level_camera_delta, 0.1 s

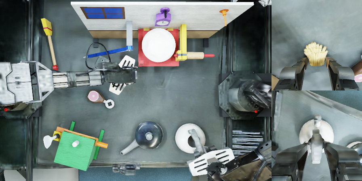R 262 750 -212, 0 100 0, -95 0 -32, 24. L -50 854 80, -23 97 11, -43 0 -90, 43. Camera 868, 2 100 2, 100 -2 0

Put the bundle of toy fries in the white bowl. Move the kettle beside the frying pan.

R499487500500500500476 L500482500500500500457
